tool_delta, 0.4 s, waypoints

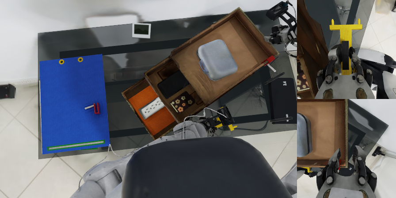R 492 865 443, -27 88 39, 82 0 57, 39. L 272 987 92, 57 78 25, 39 0 -92, 17. Camera 1056, 0 98 20, 100 0 0

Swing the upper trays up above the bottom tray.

R500500499500500500502 L500500500500499500523
